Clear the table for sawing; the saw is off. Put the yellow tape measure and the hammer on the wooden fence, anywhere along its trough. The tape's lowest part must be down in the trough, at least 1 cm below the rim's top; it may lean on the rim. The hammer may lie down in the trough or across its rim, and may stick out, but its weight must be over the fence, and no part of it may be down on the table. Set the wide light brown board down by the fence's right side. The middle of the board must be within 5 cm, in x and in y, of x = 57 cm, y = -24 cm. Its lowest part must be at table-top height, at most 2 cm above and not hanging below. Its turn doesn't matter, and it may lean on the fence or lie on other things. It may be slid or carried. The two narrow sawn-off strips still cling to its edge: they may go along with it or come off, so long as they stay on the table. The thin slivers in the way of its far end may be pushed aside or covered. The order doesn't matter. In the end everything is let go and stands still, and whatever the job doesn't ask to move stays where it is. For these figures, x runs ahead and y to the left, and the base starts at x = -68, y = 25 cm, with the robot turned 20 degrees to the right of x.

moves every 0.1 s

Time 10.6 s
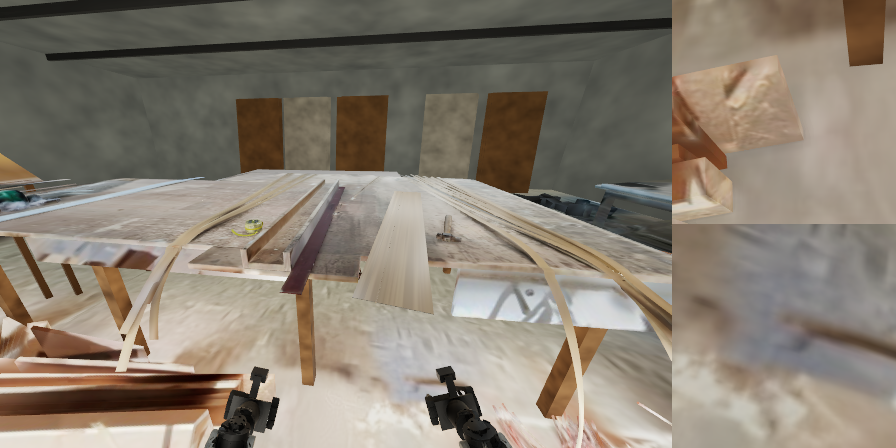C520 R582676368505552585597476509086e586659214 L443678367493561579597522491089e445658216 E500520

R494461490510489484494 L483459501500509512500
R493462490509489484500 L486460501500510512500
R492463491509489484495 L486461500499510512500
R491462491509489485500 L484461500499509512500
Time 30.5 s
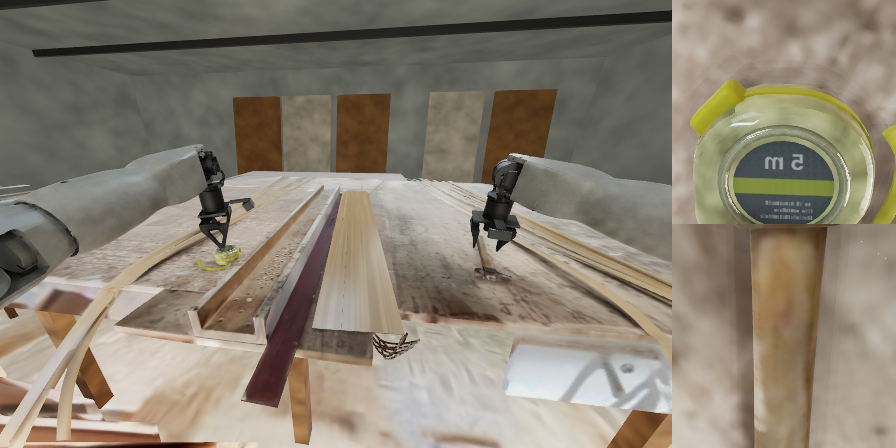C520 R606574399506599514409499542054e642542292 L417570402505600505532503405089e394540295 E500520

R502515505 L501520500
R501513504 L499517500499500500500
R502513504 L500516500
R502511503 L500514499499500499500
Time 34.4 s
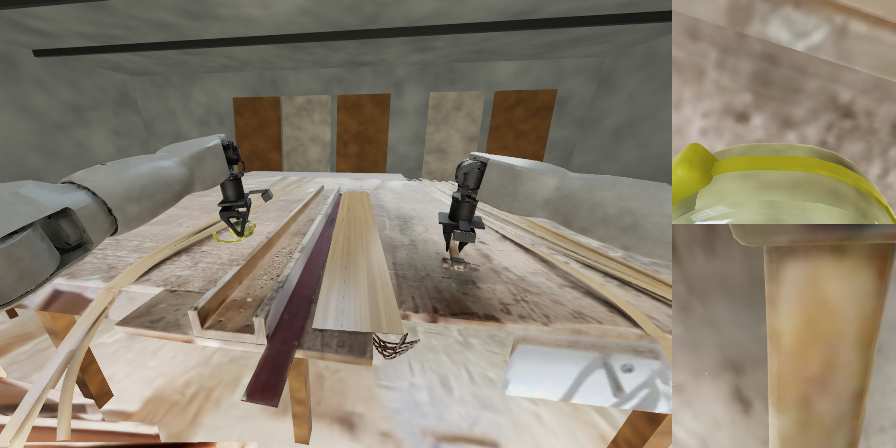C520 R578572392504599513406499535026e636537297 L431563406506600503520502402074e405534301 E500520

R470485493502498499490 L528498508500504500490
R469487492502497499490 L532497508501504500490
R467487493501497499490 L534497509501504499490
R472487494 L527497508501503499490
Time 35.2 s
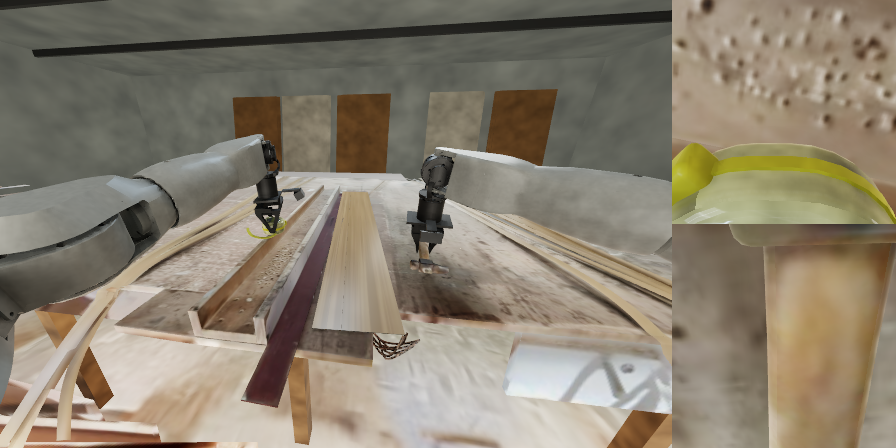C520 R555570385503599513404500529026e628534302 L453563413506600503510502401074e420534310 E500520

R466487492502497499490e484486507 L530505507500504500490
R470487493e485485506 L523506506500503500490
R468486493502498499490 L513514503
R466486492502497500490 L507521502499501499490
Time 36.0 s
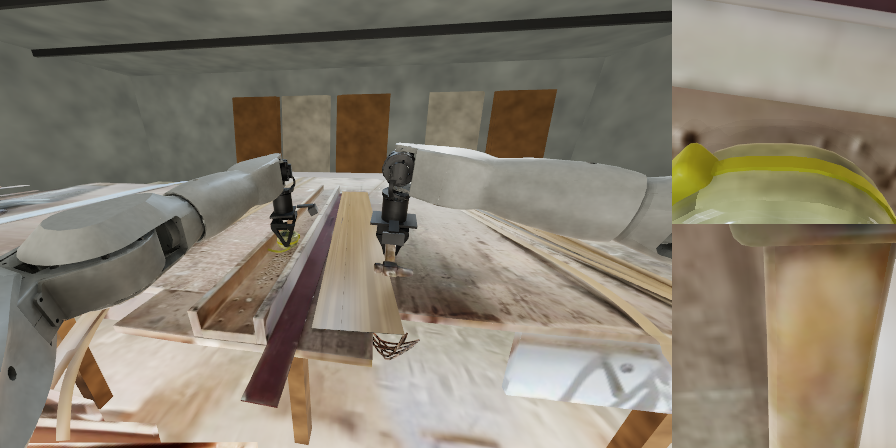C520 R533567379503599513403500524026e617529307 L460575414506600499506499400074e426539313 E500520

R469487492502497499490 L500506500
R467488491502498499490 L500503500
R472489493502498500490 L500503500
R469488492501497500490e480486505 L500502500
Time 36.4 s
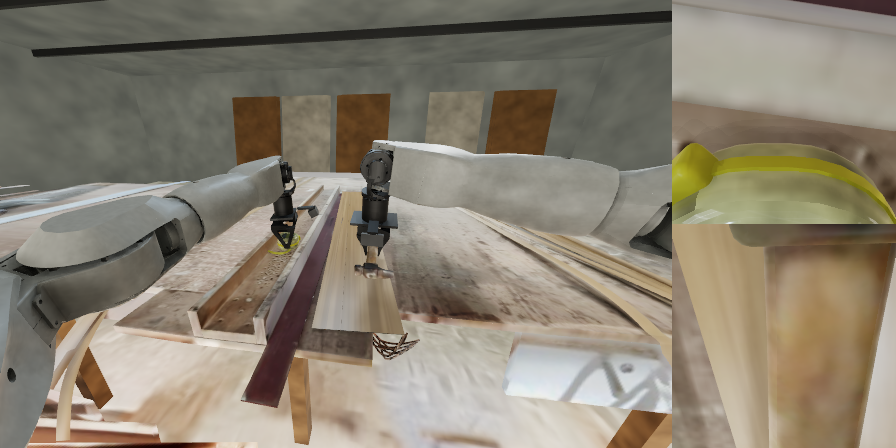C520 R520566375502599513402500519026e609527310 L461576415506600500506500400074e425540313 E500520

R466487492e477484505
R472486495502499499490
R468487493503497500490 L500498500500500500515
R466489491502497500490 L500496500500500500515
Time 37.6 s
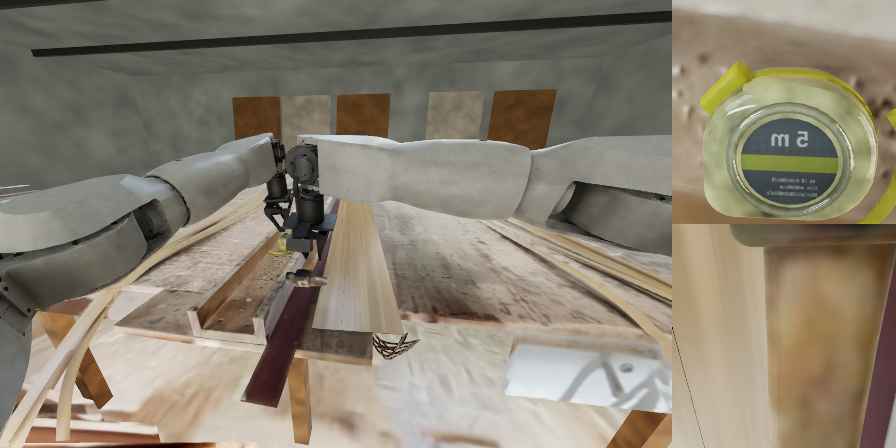C520 R485563365502599514401500512026e583519315 L458561415508599508506507400089e422533310 E500520

R466490492501499500490 L470493499503500500500
R471492494 L469497499
R469493492 L466497500502499500500
R466494491 L466498500503500499500
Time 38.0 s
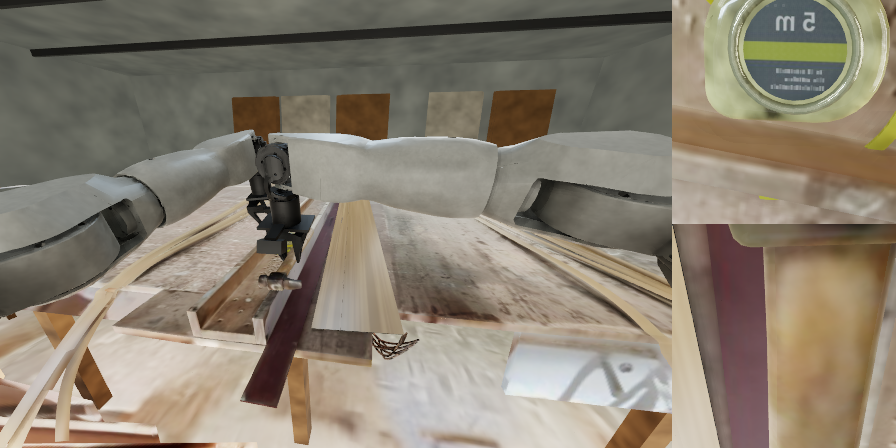C520 R474563361501599513401500511026e575519315 L447560414508599510507510401089e416533308 E500520

R472493494 L471498500
R472493492 L471499498502500500500
R472493492501499500490 L473499499
R476492495 L475499499502500500500
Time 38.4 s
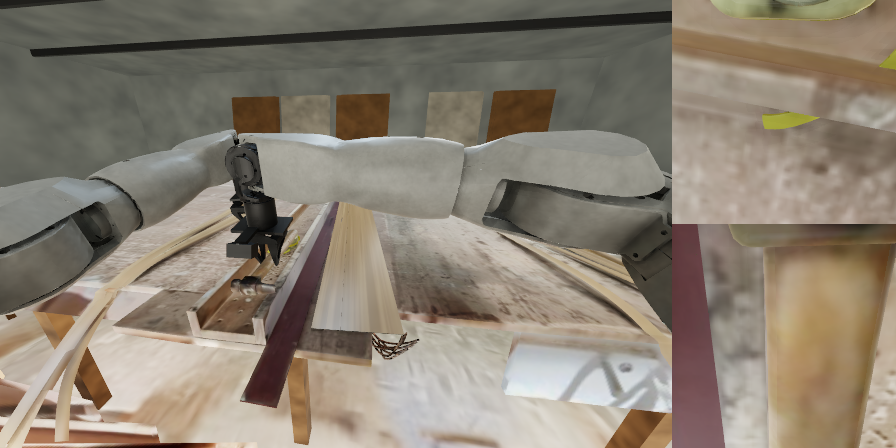C520 R462563358501599514401500510026e564518315 L436559414508599514506513401089e410534305 E500520

R481493496 L481498499
R485493497 L484498500502500500500
R488493498e487492496 L487498500
R490492499e490492496 L489498500
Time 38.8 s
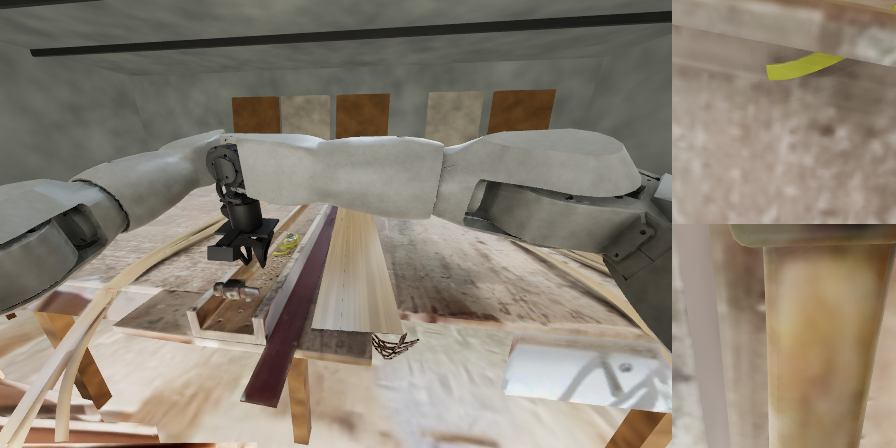C520 R456563356501599513400500510026e558518315 L430559414509598515507515401089e407534303 E500520

R492492499 L491499499
R493491500 L492498499
R493492499 L491498500501500500500
R493492500 L490498500
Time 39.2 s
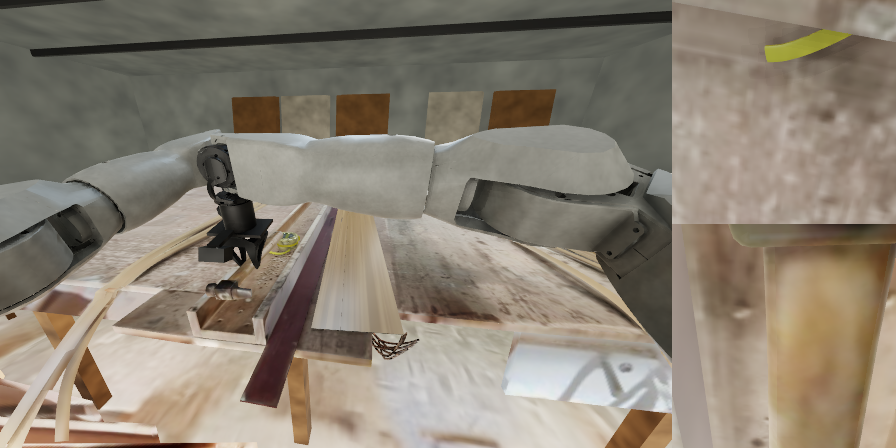C520 R453563355501599514400500510026e555517314 L427559414509598516506515401089e406534302 E500520

R493492500 L491498500
R496492500 L495499500
R498492500 L498499500
R500493501
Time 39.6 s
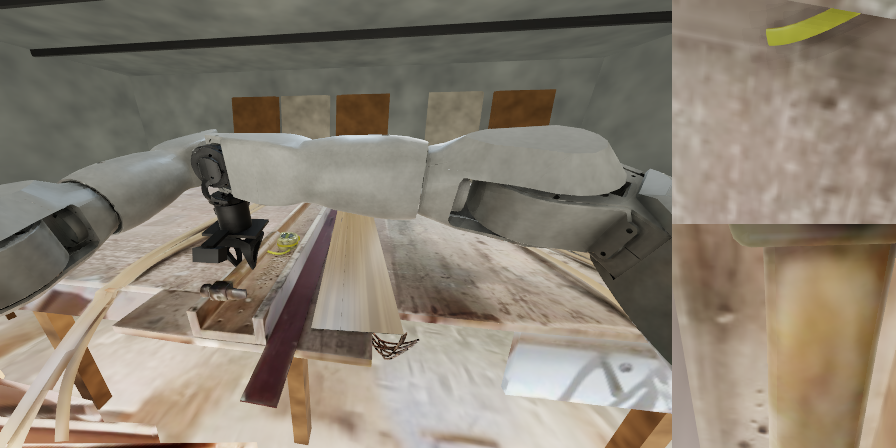C520 R451563355501599514400500510026e554517314 L426559414509598516506516401089e405535302 E500520

R501493501
R501492501
R501492501
R501494502
R502496502
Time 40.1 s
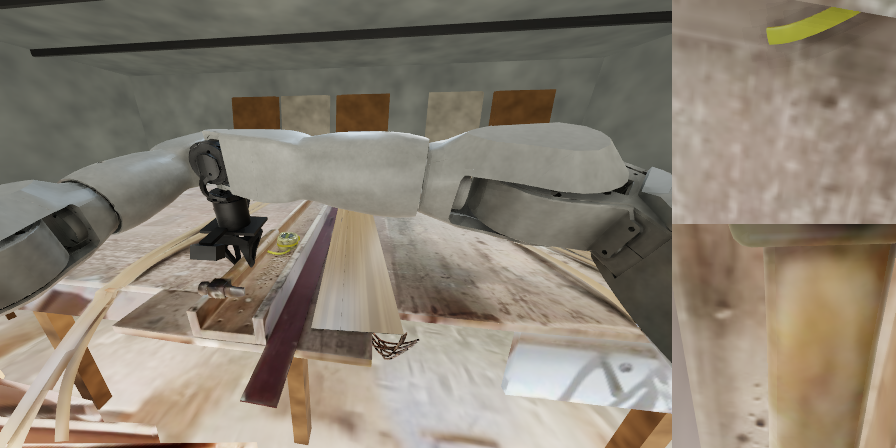C520 R451562355501599514400499510026e554517314 L426559414509598516506516401089e405534302 E500520

R502498502
hold
hold
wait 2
R497511500
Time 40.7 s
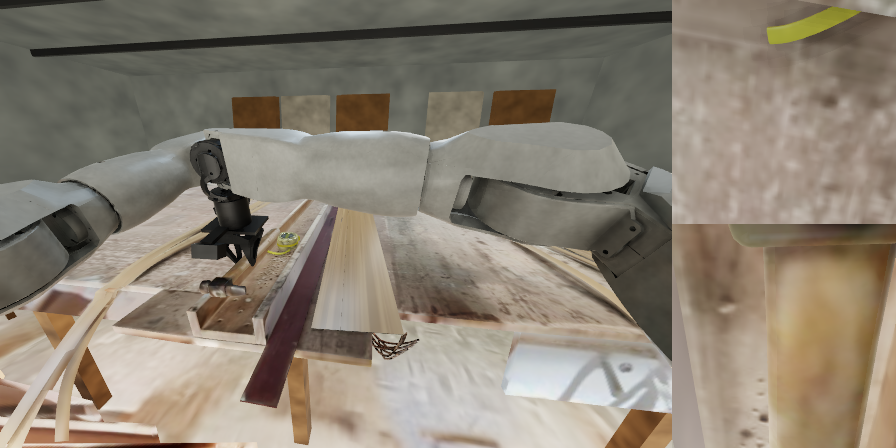C520 R452561355501599514401500510026e554517314 L426559414509598516506516401089e405534302 E500520

R495522501
R494533500500499499490
R495540497
R496538496e499525508
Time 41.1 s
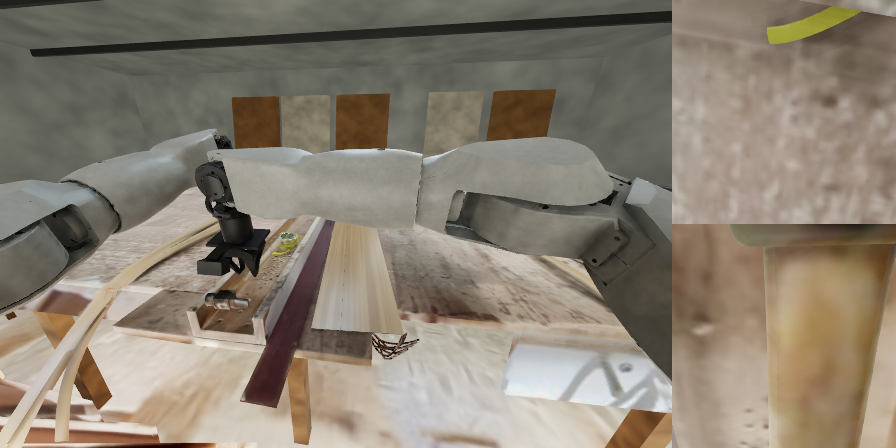C520 R451571357502599516401500511026e553521315 L426559414509598516506516401089e405534302 E500520

R497533495e501526508
R497523495
R499515497
R499505498499499500522
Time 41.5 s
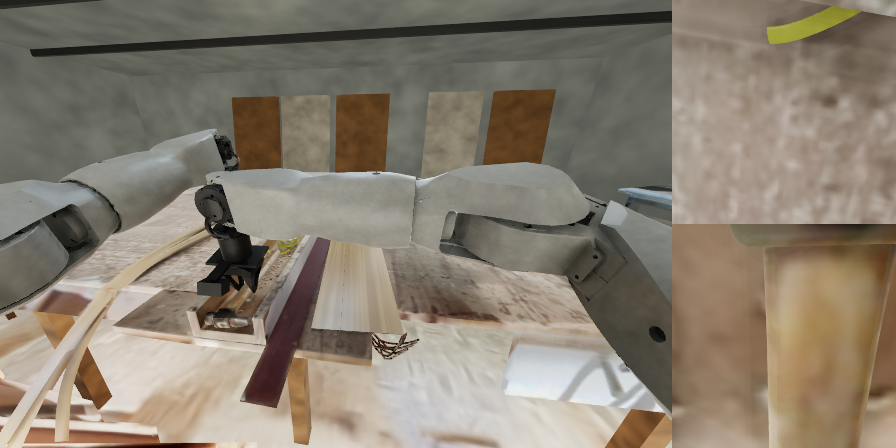C520 R450578356502599515401501510026e553527317 L426559414509598516506516401089e405534302 E500520

R499500498499499501522
R499477496500499502532
R500458494500499502516
R498451489500499502528
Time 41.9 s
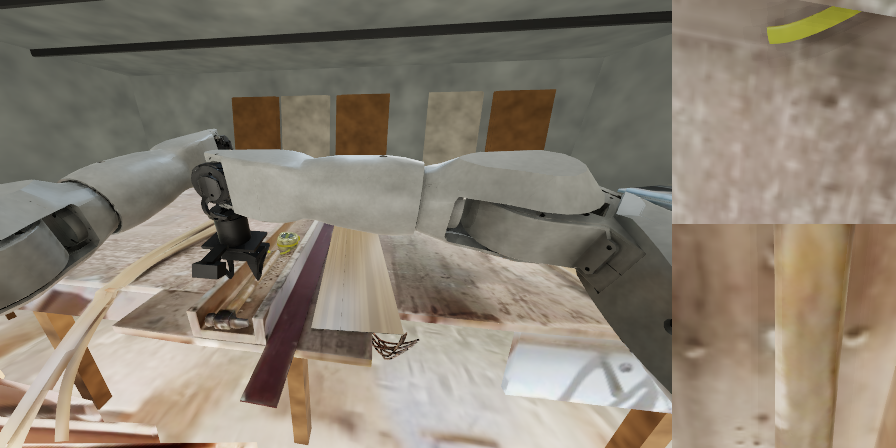C520 R450566354499599516401497510062e554522316 L426559414509598516506516401089e405534302 E500520

R497454487500499502522
R499480490499499500513
R500499496
R501512499
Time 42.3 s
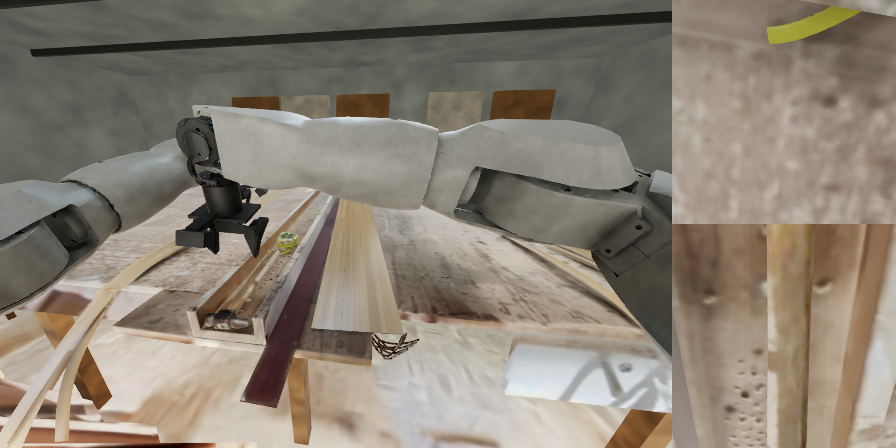C520 R449554352496598517401495509079e554516314 L426559414509598516506516401089e405534302 E500520

R501513499
R500510498
R500507498
R500504498
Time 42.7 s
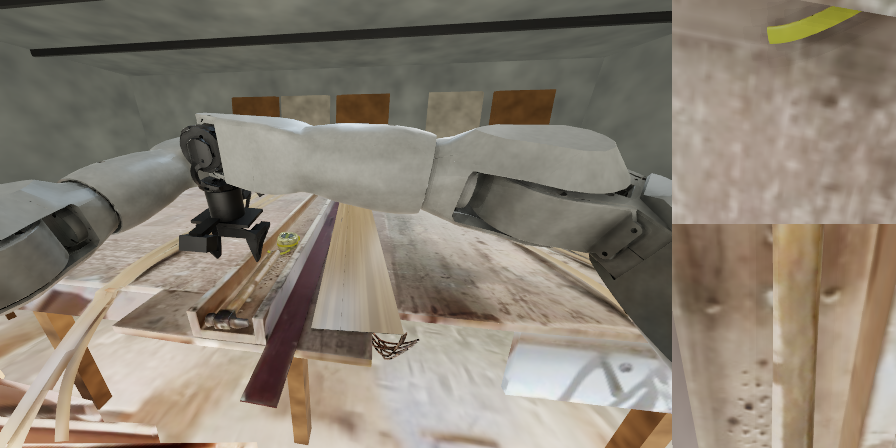C520 R449556352497599516401496510079e554517314 L426559414509598516506516401089e405534302 E500520

R500502499
hold
hold
hold
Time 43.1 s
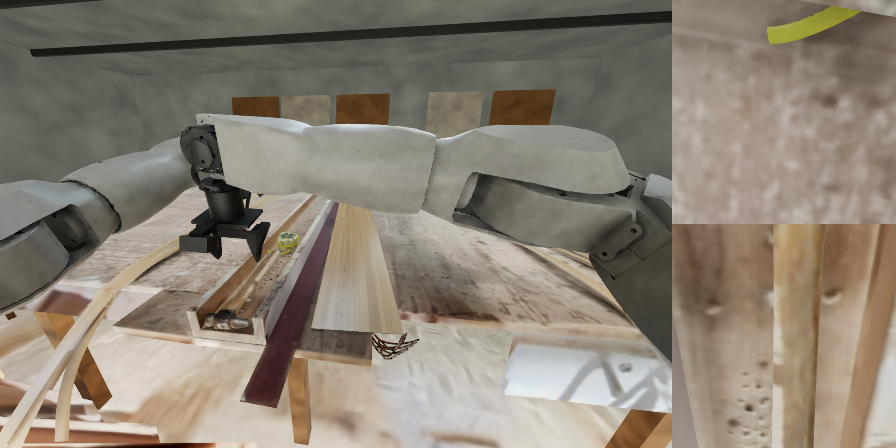C520 R449557352497599516401496510079e554517314 L426559414509598516506516401089e405534302 E500520

hold
hold
hold
hold
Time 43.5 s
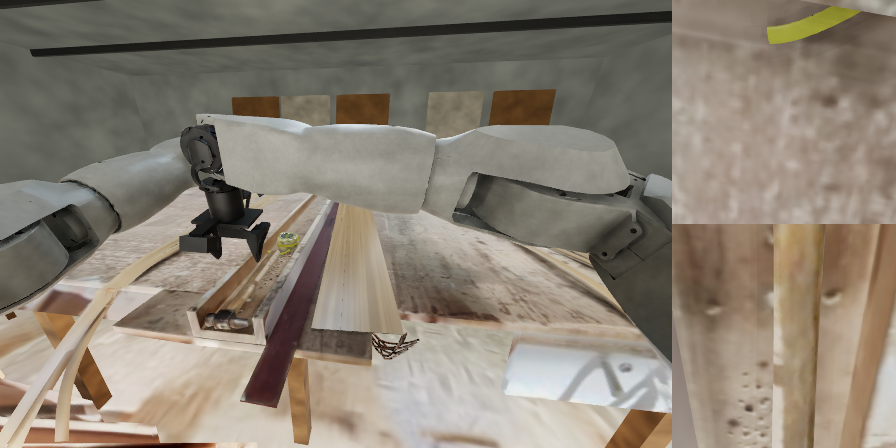C520 R449557352497599516401496510079e554517314 L426559414509598516506516401089e405534302 E500520

hold
hold
hold
hold
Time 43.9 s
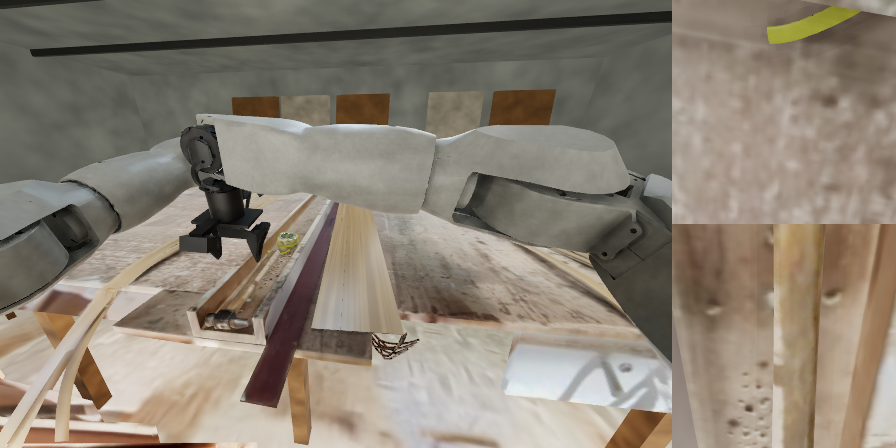C520 R449557352497599516401496510079e554517314 L426559414509598516506516401089e405534302 E500520

done
